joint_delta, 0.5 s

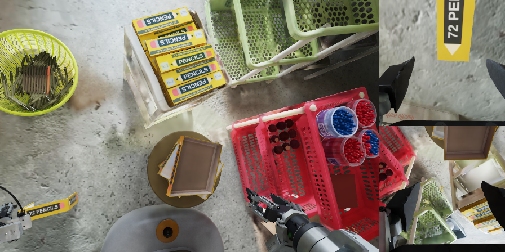R joints -59 -60 71 119 43 22 -73, 330 -144 738, 30 -9 -95, 27 96 -1, 68. L joints 33 5 46 -95 -10 6 38, 217 556 220, 1 0 -100, -99 -16 -1, 78. Camera 442 191 1253, 11 -29 -95, -3 -96 28

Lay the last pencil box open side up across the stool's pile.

R500500500500500500501501 L524406525590517495454501
